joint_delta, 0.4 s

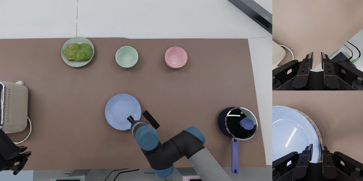R joints -150 -81 108 -127 -86 78, 411 -1 70, 12 14 -98, -74 -65 -19, 18. L joints -204 -117 117 -89 -91 18, 322 405 300, -3 -1 -100, -67 -74 3, 18. Camera 444 3 869, 18 -1 -98, 0 -100 1

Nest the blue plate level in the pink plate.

R502479484544494504499
